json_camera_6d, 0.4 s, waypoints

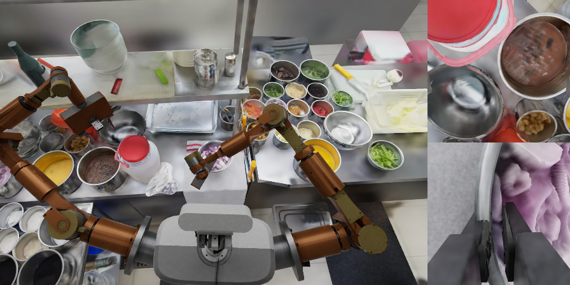R -36 123 1170, 3 1 100, 50 -86 0, 5. L -448 -43 975, 9 59 80, -72 59 -36, 83. Camera 1154, 0 -51 -86
{"right": {"position": [-0.036, 0.123, 1.170], "rotation": [-0.864, -0.502, 0.032, 0.502, -0.865, -0.002], "gripper": 0.005}, "left": {"position": [-0.448, -0.043, 0.975], "rotation": [0.687, 0.543, -0.482, -0.720, 0.595, -0.356], "gripper": 0.083}}

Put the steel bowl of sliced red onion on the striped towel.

{"right": {"position": [-0.037, 0.129, 1.184], "rotation": [-0.866, -0.500, 0.028, 0.500, -0.866, -0.009], "gripper": 0.000}, "left": {"position": [-0.446, -0.041, 0.976], "rotation": [0.684, 0.547, -0.483, -0.723, 0.594, -0.352], "gripper": 0.084}}
